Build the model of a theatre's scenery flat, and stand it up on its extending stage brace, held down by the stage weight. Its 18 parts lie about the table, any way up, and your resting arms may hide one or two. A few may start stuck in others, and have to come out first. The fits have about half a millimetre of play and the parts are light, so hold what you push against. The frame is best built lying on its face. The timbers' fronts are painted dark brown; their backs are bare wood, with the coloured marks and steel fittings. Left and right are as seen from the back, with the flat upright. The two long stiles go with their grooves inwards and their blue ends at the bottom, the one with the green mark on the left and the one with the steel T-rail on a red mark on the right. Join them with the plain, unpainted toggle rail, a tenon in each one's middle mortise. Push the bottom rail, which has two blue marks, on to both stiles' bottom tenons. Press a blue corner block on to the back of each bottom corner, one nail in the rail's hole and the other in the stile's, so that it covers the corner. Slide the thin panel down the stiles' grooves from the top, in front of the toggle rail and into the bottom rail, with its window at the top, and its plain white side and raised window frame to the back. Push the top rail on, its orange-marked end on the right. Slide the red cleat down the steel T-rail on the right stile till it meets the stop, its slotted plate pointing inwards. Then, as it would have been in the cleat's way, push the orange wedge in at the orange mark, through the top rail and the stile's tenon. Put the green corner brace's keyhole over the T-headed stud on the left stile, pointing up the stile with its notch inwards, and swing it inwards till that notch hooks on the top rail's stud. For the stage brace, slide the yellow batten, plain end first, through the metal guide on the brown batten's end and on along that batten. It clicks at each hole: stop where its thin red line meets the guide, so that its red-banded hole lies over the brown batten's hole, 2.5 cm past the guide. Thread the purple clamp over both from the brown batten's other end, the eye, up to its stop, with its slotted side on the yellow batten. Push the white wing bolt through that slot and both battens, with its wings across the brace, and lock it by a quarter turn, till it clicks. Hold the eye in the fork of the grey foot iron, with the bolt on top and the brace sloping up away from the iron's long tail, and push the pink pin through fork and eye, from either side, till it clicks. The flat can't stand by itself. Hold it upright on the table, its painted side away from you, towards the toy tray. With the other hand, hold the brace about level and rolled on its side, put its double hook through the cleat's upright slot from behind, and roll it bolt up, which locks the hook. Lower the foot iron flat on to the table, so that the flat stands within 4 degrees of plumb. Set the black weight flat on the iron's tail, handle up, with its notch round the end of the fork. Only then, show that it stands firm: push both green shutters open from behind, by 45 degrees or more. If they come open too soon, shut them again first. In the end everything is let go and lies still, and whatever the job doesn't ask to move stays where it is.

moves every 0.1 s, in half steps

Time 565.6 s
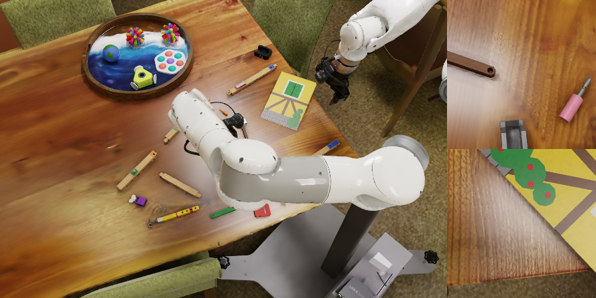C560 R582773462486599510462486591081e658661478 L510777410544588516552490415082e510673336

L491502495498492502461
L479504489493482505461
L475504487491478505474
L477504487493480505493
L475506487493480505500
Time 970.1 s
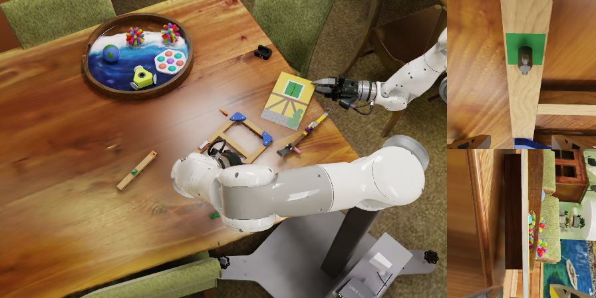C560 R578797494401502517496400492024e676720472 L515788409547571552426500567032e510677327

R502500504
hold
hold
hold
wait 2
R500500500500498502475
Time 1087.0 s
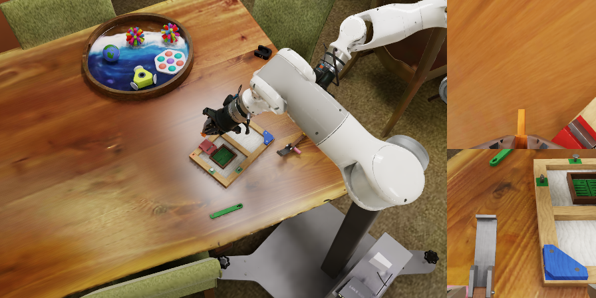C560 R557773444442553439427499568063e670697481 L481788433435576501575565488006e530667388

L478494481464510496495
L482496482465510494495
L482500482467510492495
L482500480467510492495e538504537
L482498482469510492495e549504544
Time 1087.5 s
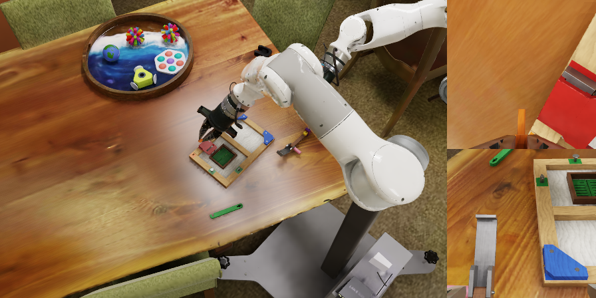C560 R557773444442553439427499568063e670697481 L479789428441579483578550462006e535669394

L481490490480508498495
L479486489479508493495
L488490482469510486495e539516531
L482484486467510488495e544524536
L478480483467512490495
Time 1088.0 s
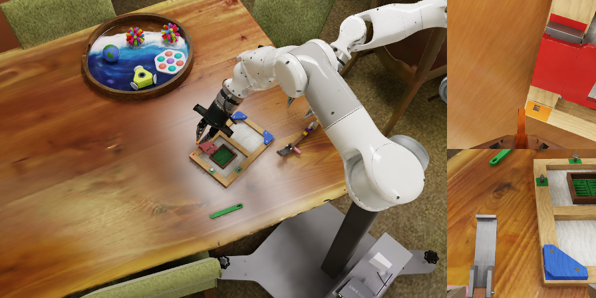C560 R557773444442553439427499568063e670697481 L477786424448579468578529444006e544673401

L478482483467512488495
L482484484467510486495
L482482486467510486495
L479482487469512488495
L485488494482506496495
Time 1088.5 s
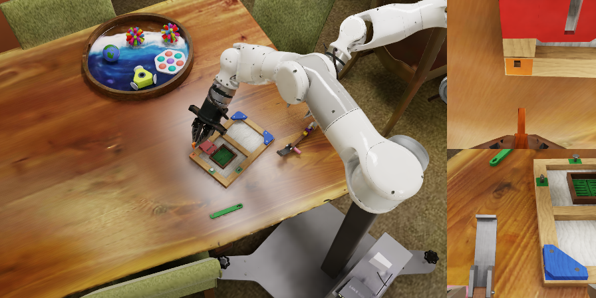C560 R557773444442553439427499568063e670697481 L474783420455575451574501433006e546684404

L490494501
L494496501
L496498500e493496495
hold
hold
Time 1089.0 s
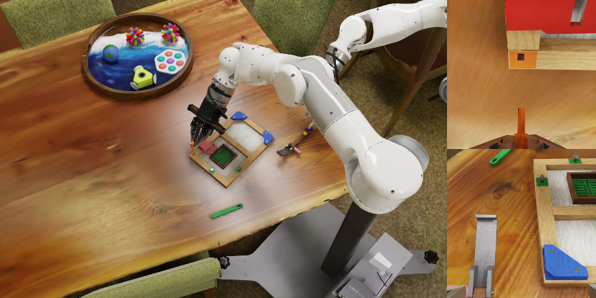C560 R557773444442553439427499568063e670697481 L473783420454573450574500433006e545686404

hold
hold
hold
hold
hold
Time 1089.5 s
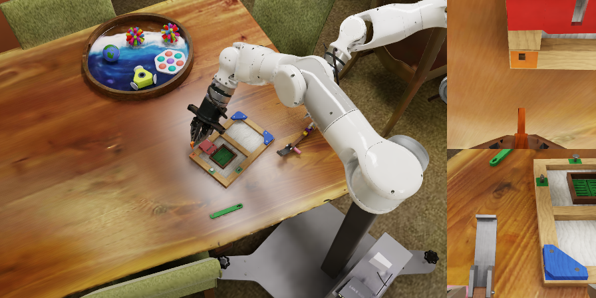C560 R557773444442553439427499568063e670697481 L473783420454573450574500433006e545687404

hold
L500506500
L500512500
L500514498
L500510498
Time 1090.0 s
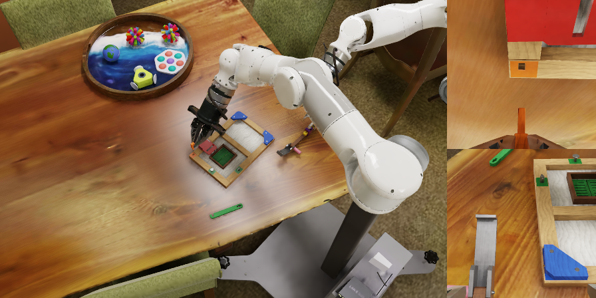C560 R557773444442553439427499568063e670697481 L473785420454574450574500433006e545688404

L498506498
L498506498
L498506498
L498506498
L496508498e489504495
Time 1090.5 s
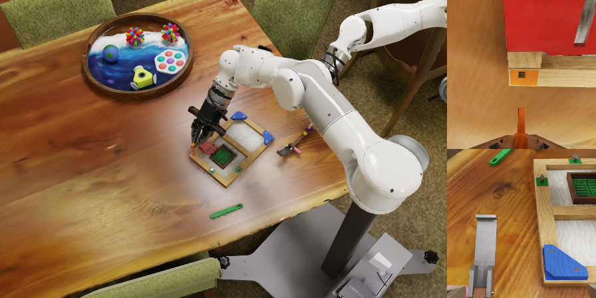C560 R557773444442553439427499568063e670697481 L473786420454573450574500433006e545690404

L497508496e489504493
L504512498
L504510500
L502508500
L500508500
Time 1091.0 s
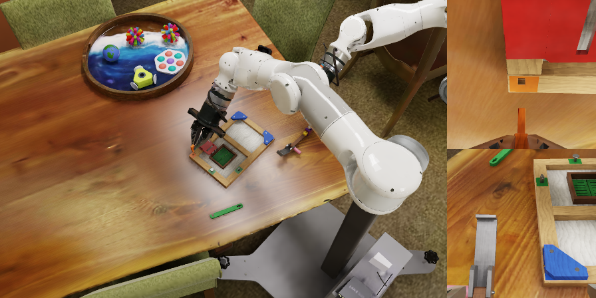C560 R557773444442553439427499568063e670697481 L473788420454573450574500433006e544691403

L500508500
L500508498
L498506498
L498506498
L498508498
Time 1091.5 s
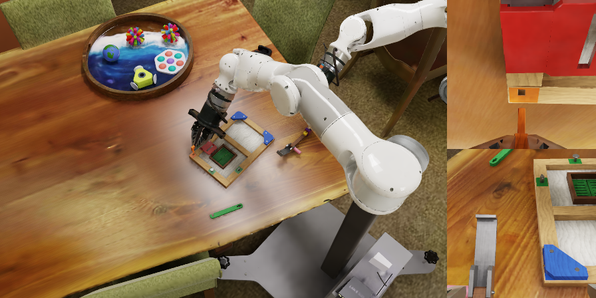C560 R557773444442553439427499568063e670697481 L473790420454574450574500433006e544693403

L498508498
L498506496
L496504498
L496506498
L498506498
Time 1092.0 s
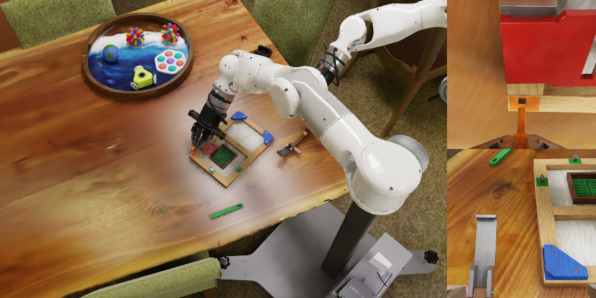C560 R557773444442553439427499568063e670697481 L473791420454574450574500433006e544695402

L498504498
Le493498495
Le493496495
L504504498
hold
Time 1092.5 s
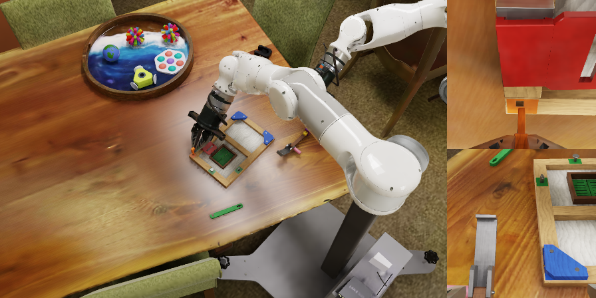C560 R557773444442553439427499568063e670697481 L473792420455573450574500433006e543696402

hold
hold
hold
hold
hold
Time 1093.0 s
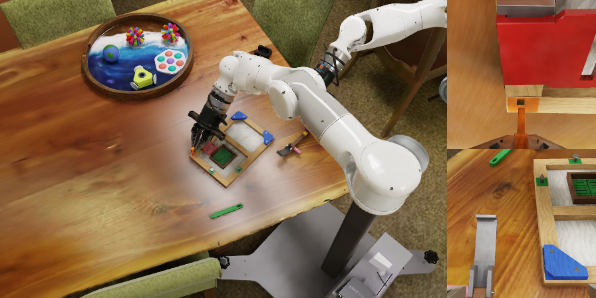C560 R557773444442553439427499568063e670697481 L473791420454573450574500433006e543695402

hold
L500502500
hold
L500504500500502500495
L500506500
L502506500
L500504500
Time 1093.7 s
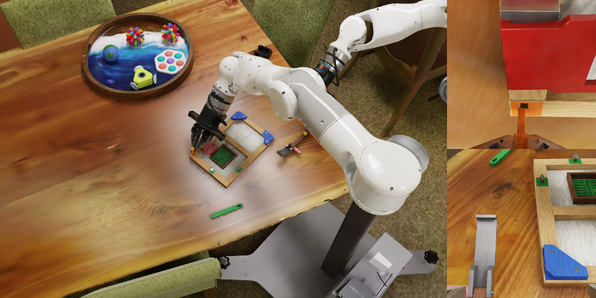C560 R557773444442553439427499568063e670697481 L473792420454573450573500432006e543696402

L502506498
L500506498
L502504500
L502504500
L502506500
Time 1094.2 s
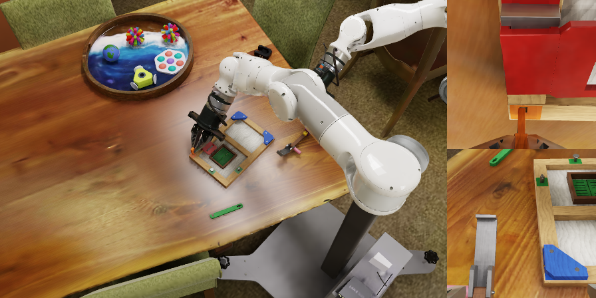C560 R557773444442553439427499568063e670697481 L473792420454573450574501432006e543697402

L502510500
L502512498
L500500500500500500495
L500500500
hold
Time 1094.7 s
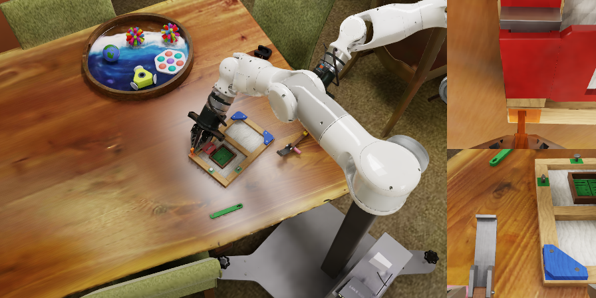C560 R557773444442553439427499568063e670697481 L472793420453573450574501432006e543698402

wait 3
L502500500
L504500502498500498495
L504502502
L502506502
L502506500
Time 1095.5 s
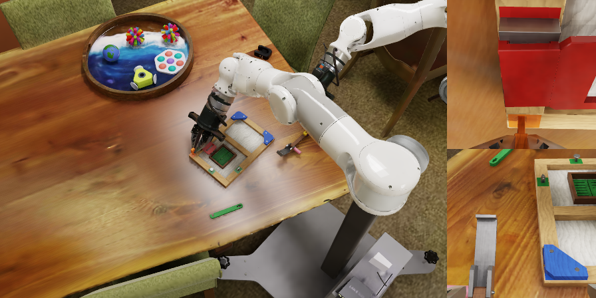C560 R557773444442553439427499568063e670697481 L473794420454573450574500433006e543700402

L502506500
L500506500
L500506500
L500506500
L500506500
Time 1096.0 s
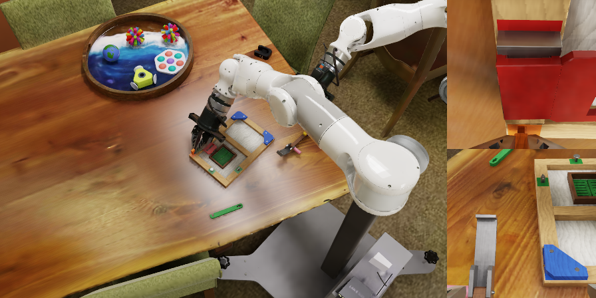C560 R557773444442553439427499568063e670697481 L473795420454573450574500433006e543702401

L500506498
L500506498
L500506498
L500506498
L498506500
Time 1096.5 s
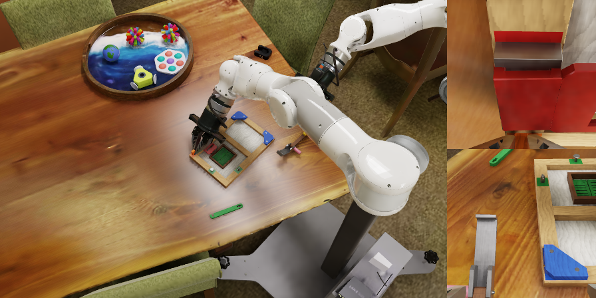C560 R557773444442553439427499568063e670697481 L473796420454573450574500433006e544703401

L498506500
L500506500
L502506498
L502506498
L502506498
L500500500
hold
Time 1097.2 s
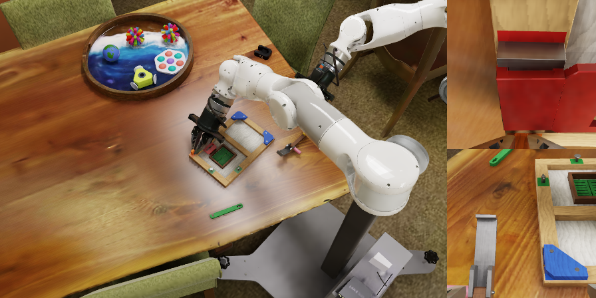C560 R557773444442553439427499568063e670697481 L473796421454573450574500432006e544705401

hold
hold
L500500500500500500514
L500500500500500500514
L500500500500500500510
hold
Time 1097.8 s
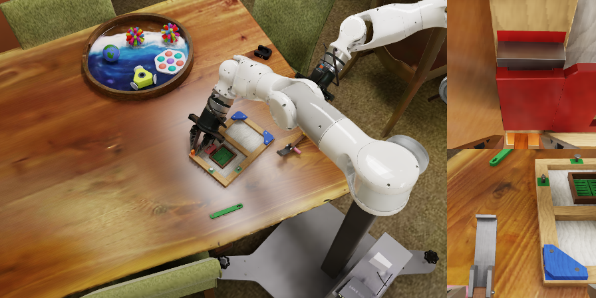C560 R557773444442553439427499568063e670697481 L473796421454573450574500432019e544702401

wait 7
L511472511
L521446523
L528418503505504495500
L532412468507508489500
L536406434510510483500e474290449
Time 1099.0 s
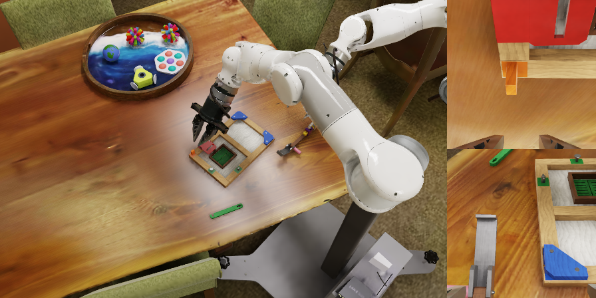C560 R557773444442553439427499568063e670697481 L476780419455577455571500430019e543677400

L546416419511512479500e474314418
L546426419511512477514
L543426425511514477514
L524454455505508489508
L510488483
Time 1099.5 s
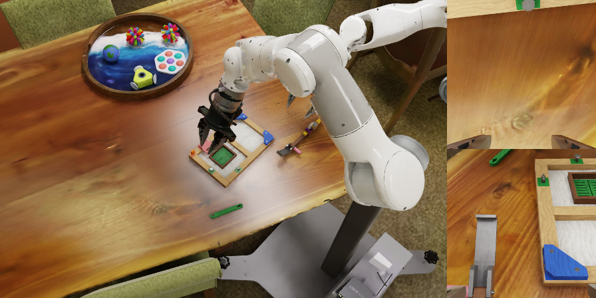C560 R557773444442553439427499568063e670697481 L484763404464586465565496424032e539645381

L504504498
hold
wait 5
L493498491502502498500e495496489
L472494466502504496500e484486468
L450488433503506494500e473478440
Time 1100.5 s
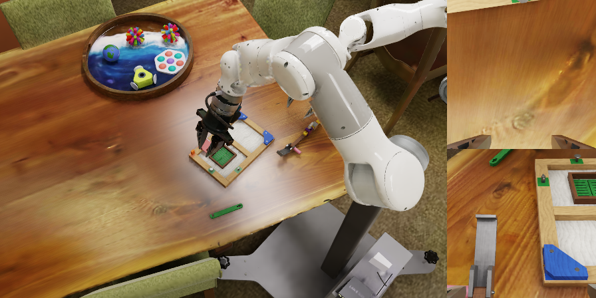C560 R557773444442553439427499568063e670697481 L481763400464587467562496421032e537643376

L445494405505508491500e464474413
L463508387508510483500e461474391
L494528382513514475500e463482375
L531546395518516470500e468492367
L567558415520518466500e473506370
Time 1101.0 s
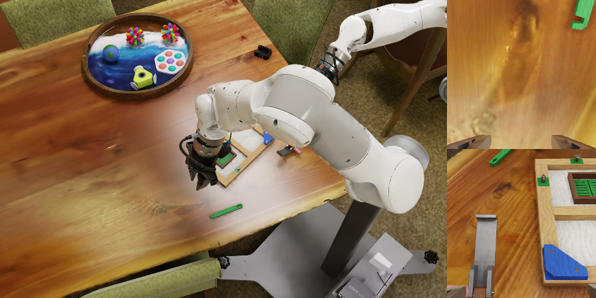C560 R557773444442553439427499568063e670697481 L479769375478596482548495412032e528639348

L593562445522518464500e480516381
L602554472524518465500e486522400
L592540489521514472500e493522423
L559522495512508483500e496516453
L526508499505502493500e498508482
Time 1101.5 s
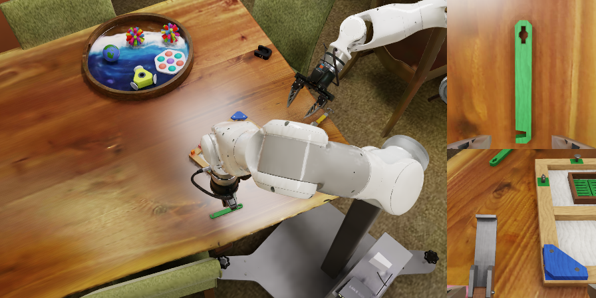C560 R557773444442553439427499568063e670697481 L498780370500600500535500406032e525643328

hold
hold
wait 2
L502512500
L502522500
L504526500
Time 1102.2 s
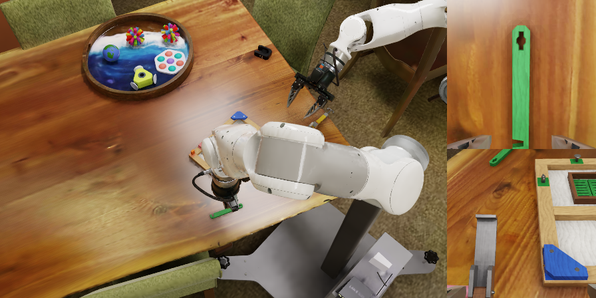C560 R557773444442553439427499568063e670697481 L499782370500600500536500407032e524645328

L502526504
L502526504
L502526502
L502526502
L502526502
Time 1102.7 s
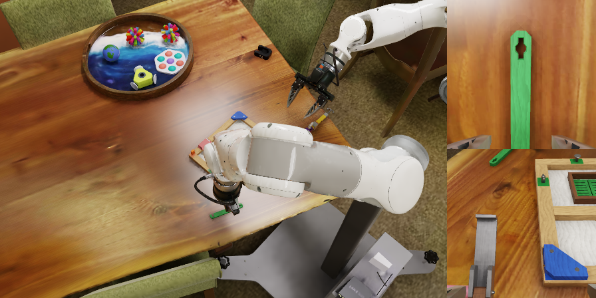C560 R557773444442553439427499568063e670697481 L500788370500600500536500407032e521648330

L500516502
L500514502
L500518504
L502516502
L500514502
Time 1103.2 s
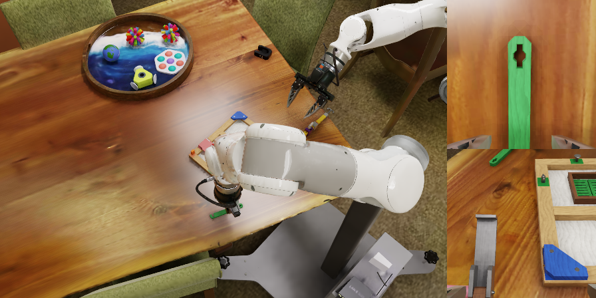C560 R557773444442553439427499568063e670697481 L500793370500600500536500407032e519651332

L500514504
L500512502
L498508502
L498508502
L498508502
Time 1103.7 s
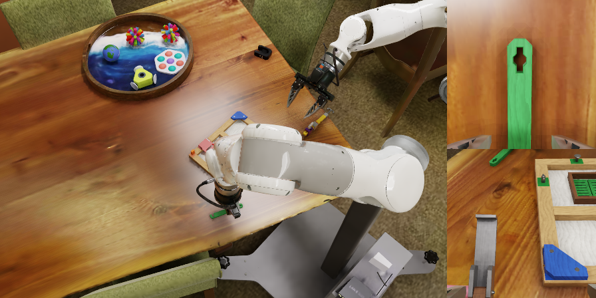C560 R557773444442553439427499568063e670697481 L501795370500600500536500407032e518653333

L500508502
L498506502
L498506502
L498508502
L500508502
